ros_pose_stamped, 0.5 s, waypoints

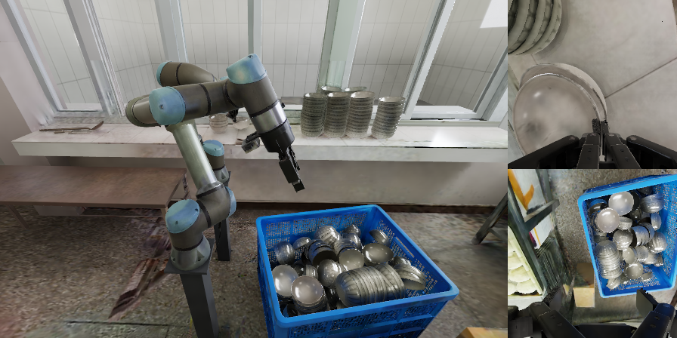R 372 -343 288, 46 -1 -89, 3 100 0, 88. L 67 756 84, 13 24 -96, -50 -82 -27, 4. Camera 269 -833 612, -3 86 -51, 100 3 0
right_pose: {position: {x: 0.3724, y: -0.3433, z: 0.2879}, orientation: {x: 0.017, y: 0.971, z: -0.002, w: 0.237}}
right_gripper: {position: 0.0876}
left_pose: {position: {x: 0.0672, y: 0.7559, z: 0.0843}, orientation: {x: -0.954, y: 0.267, z: -0.030, w: 0.134}}
left_gripper: {position: 0.0038}

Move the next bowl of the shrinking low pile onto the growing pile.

left_pose: {position: {x: 0.0673, y: 0.7558, z: 0.1020}, orientation: {x: -0.954, y: 0.267, z: -0.031, w: 0.134}}
left_gripper: {position: 0.0002}
